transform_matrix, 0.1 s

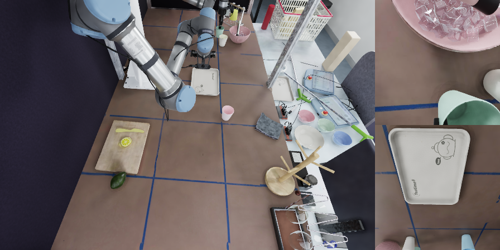R 438 -107 299, 1 69 -72, -100 1 -1, 88. L 617 650 102, 0 -12 -99, -1 -99 12, 6. Camera 380 -1115 1004, -1 56 -83, 100 5 2
right matrix: -0.007 -1.000 0.014 0.438 -0.720 0.014 0.694 -0.107 -0.694 -0.005 -0.720 0.299; gripper: 0.088
left matrix: 1.000 -0.014 -0.001 0.617 -0.014 -0.993 -0.120 0.650 0.001 0.120 -0.993 0.102; gripper: 0.006

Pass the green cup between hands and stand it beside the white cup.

right matrix: -0.007 -1.000 0.015 0.438 -0.720 0.015 0.694 -0.107 -0.694 -0.006 -0.720 0.299
left matrix: 1.000 -0.016 -0.001 0.617 -0.016 -0.993 -0.119 0.649 0.001 0.119 -0.993 0.094; gripper: 0.000
